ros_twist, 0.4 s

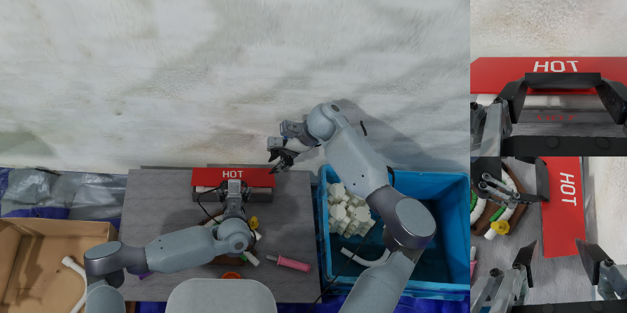R 604 -150 397, 0 41 -91, 100 0 0, 44. L 589 -28 306, 83 0 -55, 1 -100 0, 70. Camera -16 -6 1555, 49 -2 -87, 0 -100 2

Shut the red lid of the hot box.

right_twist: {linear: {x: 0.000, y: 0.000, z: 0.000}, angular: {x: 0.00, y: 0.00, z: 0.00}}
right_gripper: {position: 0.045}
left_twist: {linear: {x: -0.032, y: 0.001, z: -0.089}, angular: {x: 0.00, y: 0.00, z: 0.00}}
left_gripper: {position: 0.055}
